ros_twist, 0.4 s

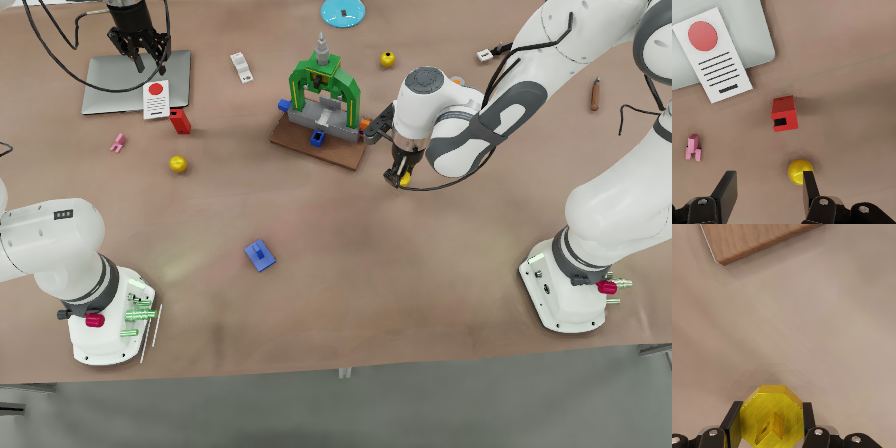R 255 -178 48, 0 0 -100, 70 -72 0, 45. L 490 411 229, -17 3 -99, -25 -97 1, 50. Camera -315 14 1057, 41 -2 -91, -6 -100 -1

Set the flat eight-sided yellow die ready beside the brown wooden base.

right_twist: {linear: {x: 0.004, y: -0.003, z: -0.029}, angular: {x: 0.00, y: 0.00, z: 0.06}}
right_gripper: {position: 0.004}
left_twist: {linear: {x: 0.000, y: 0.000, z: 0.000}, angular: {x: 0.00, y: 0.00, z: 0.00}}
left_gripper: {position: 0.050}
